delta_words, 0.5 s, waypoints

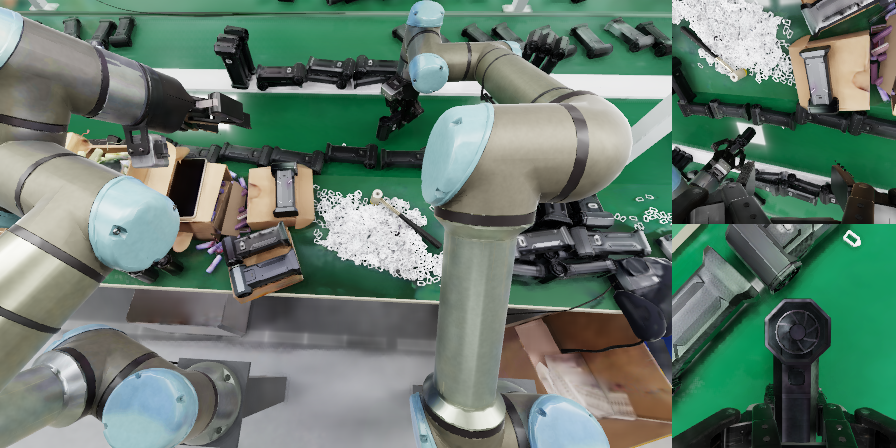R 163 731 696, -7 100 -1, -65 -4 76, 31. L -195 401 385, 38 80 46, -92 34 17, 66. Camera 766, -3 90 43, 100 3 0

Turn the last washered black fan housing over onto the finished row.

R left 7 up 78 near 137 tipaway 20 ccw 45 tipleft 11 close 31 L right 140 down 77 away 54 tipnear 5 cw 9 tipright 18
